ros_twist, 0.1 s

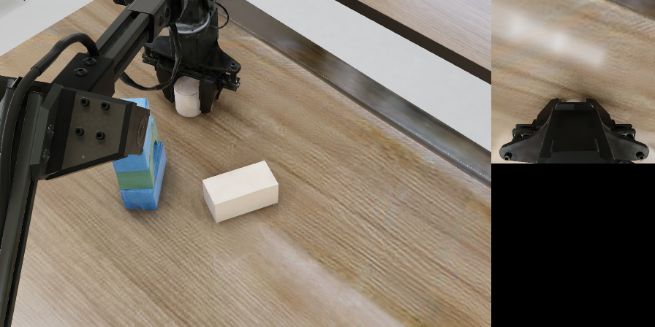R 404 233 16, 1 0 -100, 35 -94 0, 28. Camera 42 -189 596, 45 43 -78, 69 -72 0

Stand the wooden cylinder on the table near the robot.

twist: {linear: {x: -0.015, y: -0.011, z: 0.113}, angular: {x: -0.05, y: 0.10, z: -0.01}}
gripper: {position: 0.017}
